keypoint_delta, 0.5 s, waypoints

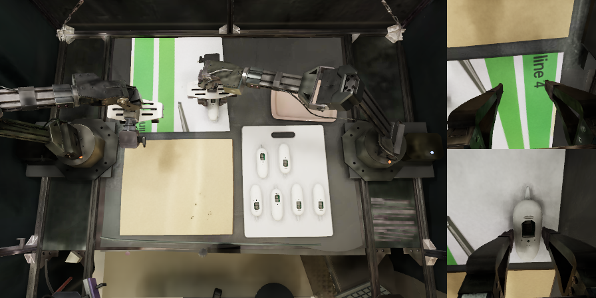R -36 953 372, 0 100 -1, 100 0 2, 37. L -242 894 294, 1 100 -1, -100 1 0, 56. Camera 986, 0 98 22, 100 0 0

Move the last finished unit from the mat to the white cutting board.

R500504500486500500513499499 L501501501494499499503499499
